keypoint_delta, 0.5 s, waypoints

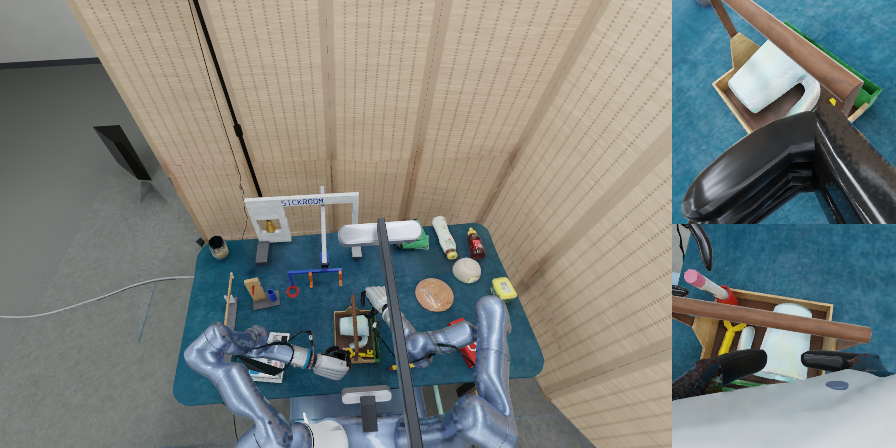R 67 1063 447, -57 82 -11, -20 0 98, 25, tips -6 96 115, -22 115 143, -25 79 89, -39 79 74, -58 82 68. L -11 1131 324, 30 73 62, 78 18 -60, 36, tips 4 93 124, 24 122 145, 24 77 86, 39 75 74, 56 75 66. Camera 1249, -2 79 62, 100 3 0

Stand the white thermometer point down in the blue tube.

R500500500502500493499500507t500500500i500500500 L503506506483496512516504487t498505493i500490497
